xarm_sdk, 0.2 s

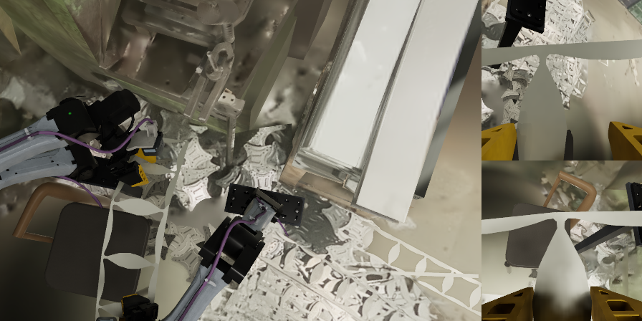R -315 26 878, 22 71 -67, 94 3 35, 36. L 13 48 882, -40 -65 -65, -83 -4 55, 62. Camera -109 -204 1969, 17 3 -98, 20 -98 0
right.set_servo_cartesian([-314.8, 25.8, 878.4, 152.4, -41.1, 111.0])
right.set_gripper_position(325)
left.set_servo_cartesian([12.9, 47.6, 882.3, 139.8, -31.6, -63.4])
left.set_gripper_position(568)

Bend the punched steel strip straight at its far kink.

right.set_servo_cartesian([-314.9, 25.6, 878.2, 152.4, -41.0, 110.9])
right.set_gripper_position(0)
left.set_servo_cartesian([23.9, 42.1, 883.5, 142.4, -34.0, -62.9])
left.set_gripper_position(573)
